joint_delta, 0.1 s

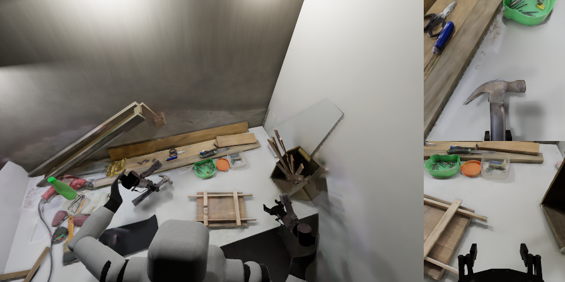R joints -33 34 44 -112 19 35 53, 368 -422 147, 76 32 -57, 39 -92 0, 71. L joints -38 53 42 -89 -22 60 -43, 486 271 67, 30 -29 -91, -69 -73 0, 27. Camera -47 -69 1232, 62 0 -79, 3 -100 3

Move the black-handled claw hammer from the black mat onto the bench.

L490482526536491475521473
